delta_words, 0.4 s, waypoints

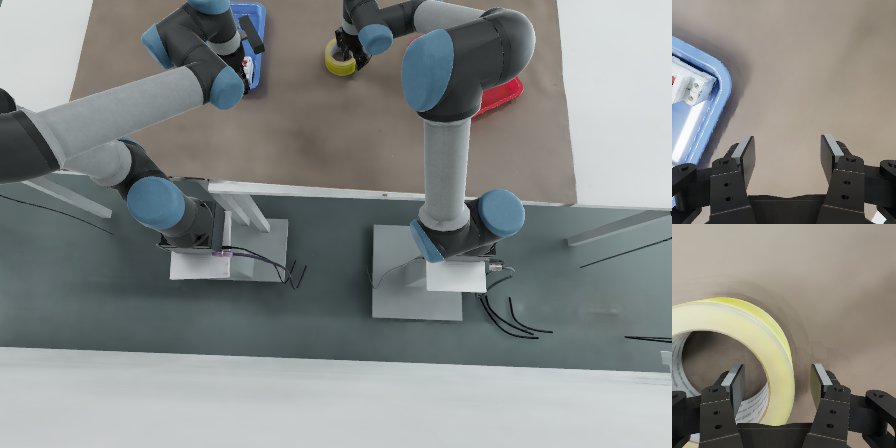R 65 1052 799, 0 100 0, 71 0 -71, 46. L -249 907 619, 0 100 0, 46 0 -89, 45. Camera 1098, 1 97 24, 100 -1 0

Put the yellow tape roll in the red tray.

R right 1 down 12 near 2 tipaway 0 close 11 L right 0 tipaway 0 open 1
